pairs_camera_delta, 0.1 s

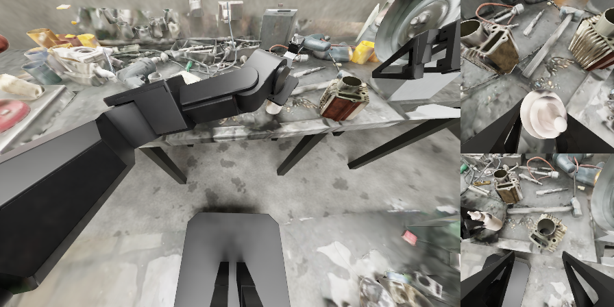R 357 -181 279, -16 -16 97, 97 -20 12, 79. L 152 -188 408, 48 -13 87, 75 58 -33, 39. Base. Camera 333, 1 -50 -87

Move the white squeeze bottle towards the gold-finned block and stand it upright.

R: position x=+0 y=+0 z=+0 grip=+1 | L: position x=+0 y=+2 z=+3 rotation rx=-0.3 ry=-0.2 rz=+0.0 grip=-7 | base forward=+0 left=+0 turn_left=+0.0
